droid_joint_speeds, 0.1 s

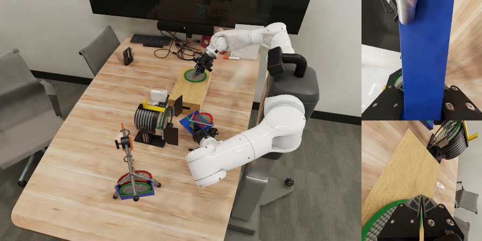R joints -29 -2 12 -83 1 -39 36, 439 -418 159, 46 45 -77, 73 31 62, 0. L joints 10 -52 50 -117 -10 24 46, 363 -35 113, 63 -73 -27, -37 4 -93, 21. Camera 182 810 1042, 19 -67 -71, -96 -27 0

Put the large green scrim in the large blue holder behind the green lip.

[0.34, -0.82, 0.14, 1.11, -0.24, 0.12, 0.87, 1.00, 0.00, 0.00, 0.00, 0.00, 0.00, 0.00, 0.00, 1.00]
